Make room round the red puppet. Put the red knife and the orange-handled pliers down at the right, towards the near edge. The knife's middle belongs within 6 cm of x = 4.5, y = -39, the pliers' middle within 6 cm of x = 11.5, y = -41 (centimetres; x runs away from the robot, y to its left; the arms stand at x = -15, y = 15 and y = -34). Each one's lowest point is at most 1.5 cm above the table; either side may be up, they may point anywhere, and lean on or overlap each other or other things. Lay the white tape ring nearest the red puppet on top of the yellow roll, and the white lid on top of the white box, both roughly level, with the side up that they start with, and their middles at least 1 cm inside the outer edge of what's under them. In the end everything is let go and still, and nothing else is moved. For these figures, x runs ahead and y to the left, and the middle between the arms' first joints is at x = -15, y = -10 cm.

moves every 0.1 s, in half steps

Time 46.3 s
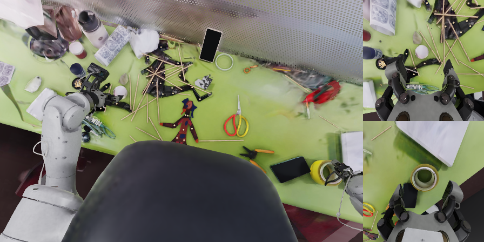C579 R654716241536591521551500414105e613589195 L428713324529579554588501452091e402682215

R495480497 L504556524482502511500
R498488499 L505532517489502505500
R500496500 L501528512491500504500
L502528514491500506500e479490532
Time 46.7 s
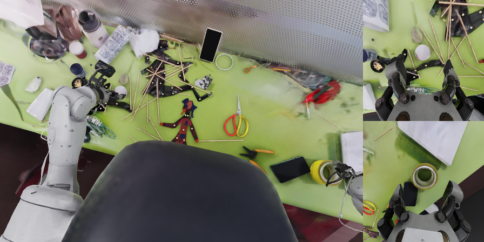C579 R654714241536591521551500414105e611586195 L428723328524586545588501452091e401682223

L503528512491500504500e476488533
L501522510493502504500
L502518508493500504500
L502514508495500503500
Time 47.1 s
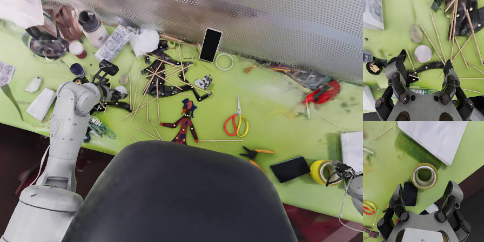C579 R654714241536591521551500414105e611586195 L429727330522589541588500452091e398680228

L502510508e482488517
L500510506497500503500e475486517
L499512502495502503500
L501512504
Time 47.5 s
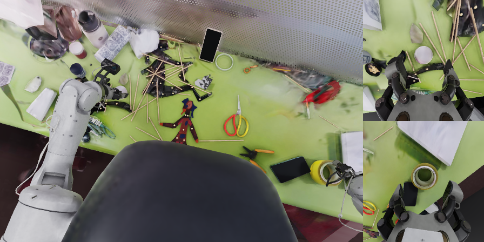C579 R654714241536591521551500414105e611586195 L429729331521590538587500452091e395679231

L501510504496500501500
L501504504e488492509
Le487492505
hold
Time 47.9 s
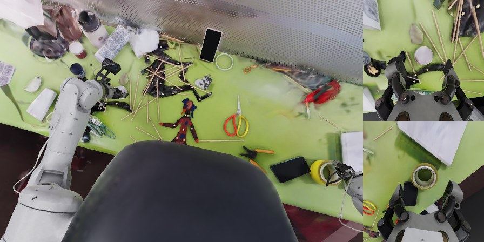C579 R654714241536591521551500414105e611586195 L429730331520591537588500452091e394678233

hold
hold
L504524507
L508550516
L510558516
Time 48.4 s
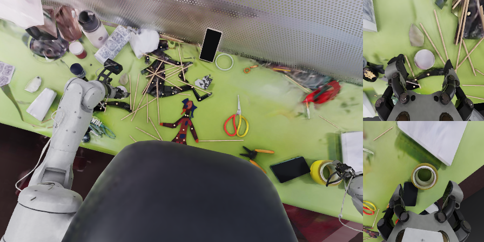C579 R654714241536591521551500414105e611586195 L429735333520590538588501452091e395678234

L512550515
L509532512
L508522506
L505510503500502500476
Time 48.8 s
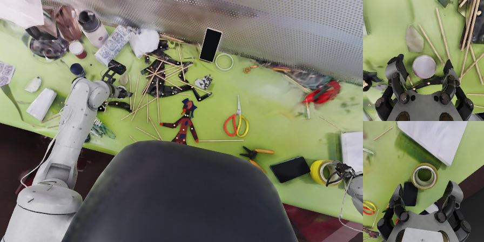C579 R654714241536591521551500414105e611586195 L431742336520591537588500452087e398679237

L502506501500502500476
L502502501500500500475
L502500499500500500488
L502500499500500500481
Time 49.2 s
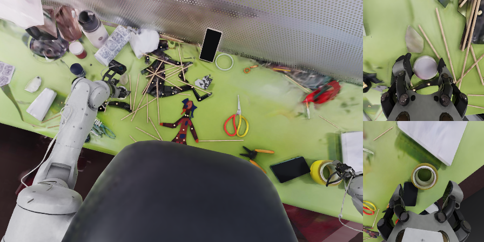C579 R654714241536591521551500414105e611586195 L431742336521591537587500451061e398679237

L502502499500500500484
L502482499500500500486
L502462499500500500486
L483428498502500499486
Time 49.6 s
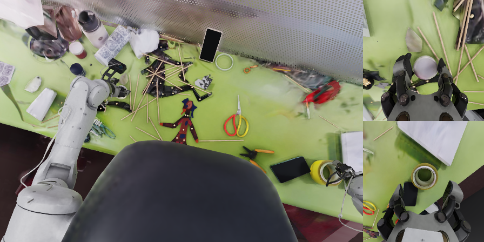C579 R654714241536591521551500414105e611586195 L431739336521591537587500451061e398679237

L460408498
L467438500
L488478501e480488503
L501502496e488492501
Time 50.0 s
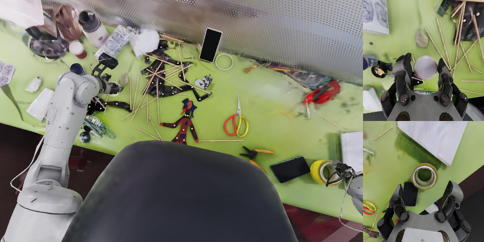C579 R654714241536591521551500414105e611586195 L427727336521590538588500452061e393676237

hold
hold
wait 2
L470500495500492500490
L440500491500486500490
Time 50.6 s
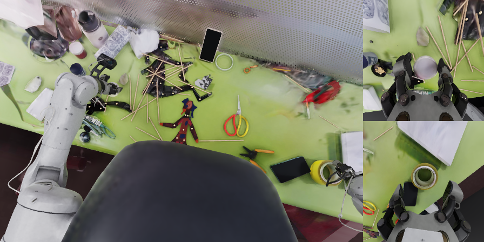C579 R654714241536591521551500414105e611586195 L423728335520590538589500454061e391675235

L432500491501484502490
L432500491500484500490e468480481
L430500491500484500490e466478480
L419500490499482502490
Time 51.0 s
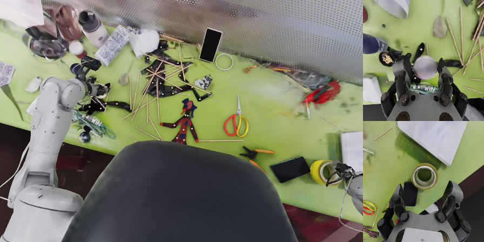C579 R654714241536591521551500414105e611586195 L412727333516590540593500463061e386672231

L450502492498490501490
L450500492500490500490
L438500491500486500490
L421500490501482502490
